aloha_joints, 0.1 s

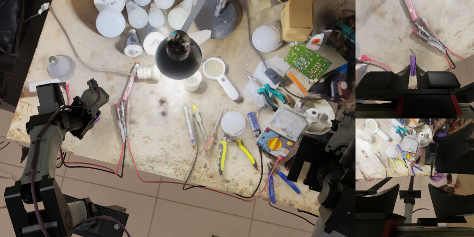R joints -11 84 109 -87 -5 -10, 271 -271 316, 47 0 -88, 1 -100 0, 87. L joints 29 86 46 -34 28 54, 262 312 43, 43 -29 -86, -49 -87 5, 17. Camera 122 0 1154, 20 6 -98, 29 -96 0
[0.498, 1.500, 0.797, -0.599, 0.483, 0.936, 0.19, -0.184, 1.475, 1.910, -1.520, -0.085, -0.168, 1.00]

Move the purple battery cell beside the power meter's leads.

[0.562, 1.567, 0.812, -0.544, 0.541, 1.056, 0.02, -0.184, 1.475, 1.910, -1.520, -0.085, -0.168, 1.00]
